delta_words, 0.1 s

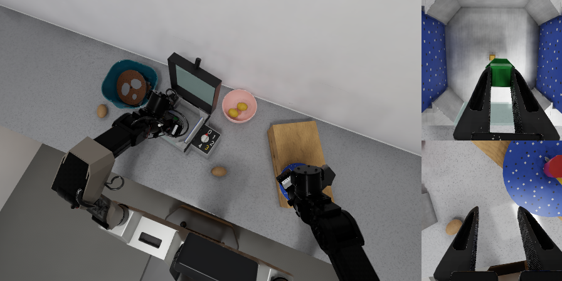R 250 680 43, 9 88 46, 67 28 -69, 41. L -133 749 264, 29 86 41, 83 -2 -56, 20. Camera 907, 0 97 24, 100 0 0

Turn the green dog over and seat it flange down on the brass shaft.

R right 18 down 9 near 12 cw 1 tipright 9 open 1 L left 2 down 25 away 8 tipnear 1 tipleft 1 close 6
